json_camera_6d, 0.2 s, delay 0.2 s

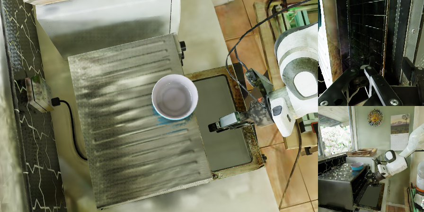R 160 62 992, -82 34 46, 51 10 85, 48. Camera 1153, 0 -26 -96
{"arm": {"position": [0.160, 0.062, 0.992], "rotation": [-0.240, -0.937, 0.255, 0.514, 0.100, 0.852], "gripper": 0.048}}

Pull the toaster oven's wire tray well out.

{"arm": {"position": [0.122, 0.077, 1.009], "rotation": [-0.240, -0.937, 0.255, 0.515, 0.099, 0.851], "gripper": 0.049}}
